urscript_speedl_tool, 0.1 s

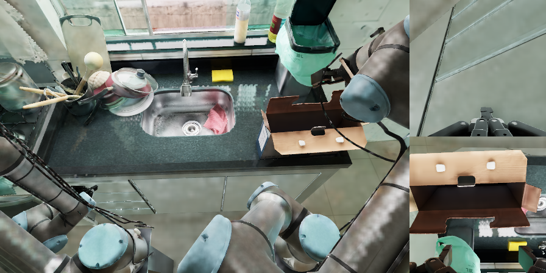R 342 498 480, -2 88 48, -100 -1 -3, 88. L -535 1047 376, 44 61 66, -83 1 55, 0. Camera 917, -2 85 53, 100 2 0

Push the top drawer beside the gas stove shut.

speedl(in_tool([0.000, 0.000, 0.000, 0.00, 0.00, 0.00]), a=5) # right
rq_move(0) # right
speedl(in_tool([0.000, 0.000, 0.000, 0.00, 0.00, 0.00]), a=5) # left
rq_move(255) # left
